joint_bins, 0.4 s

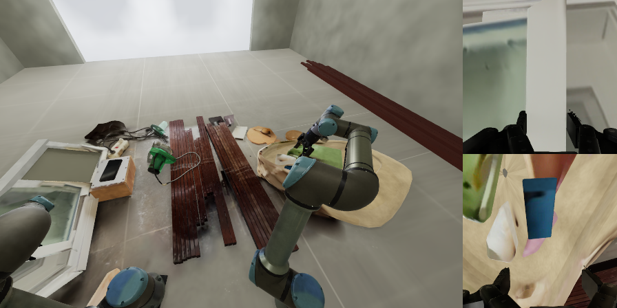R joints 62 -61 67 -86 -73 -122, 672 -429 235, -1 34 -94, -100 -5 0, 84. L joints 153 -75 109 -125 -90 -42, 120 852 90, 0 0 -100, -96 -28 0, 49. Camera -87 -52 979, 70 2 -71, 4 -100 0

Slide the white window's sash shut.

128 128 128 128 128 128 244 137 121 137 126 128 136 140
